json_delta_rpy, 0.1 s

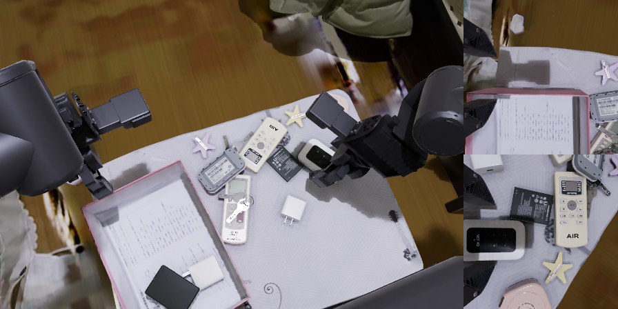R 355 -206 35, 22 17 -96, 60 -80 0, 77. L 417 220 153, -1 0 -100, -98 -19 1, 58. Camera 159 55 905, 29 -9 -95, -29 -96 0

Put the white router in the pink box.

{"right": {"position": {"x": -0.2, "y": 0.5, "z": 0.4}}, "left": {"grip": 0.55}}
